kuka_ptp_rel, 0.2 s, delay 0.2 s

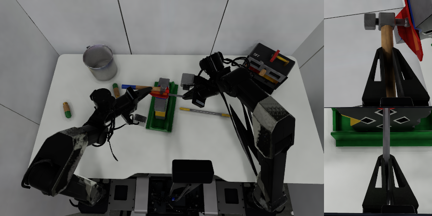R joints 31 123 -113 53 30 -44, 349 -26 131, 9 63 -77, 99 -14 0, 8. L joints -20 96 -35 -52 -33 100, 352 112 177, 60 -78 -15, -2 17 -99, 15. Camera 8 42 824, 39 3 -92, 3 -100 -2

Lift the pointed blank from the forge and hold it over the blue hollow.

R: GRIP(0.0)
L: PTP_REL {A1 1.58, A2 -2.50, A3 -0.98, A4 4.03, A5 0.71, A6 -5.42}
L: GRIP(0.0)
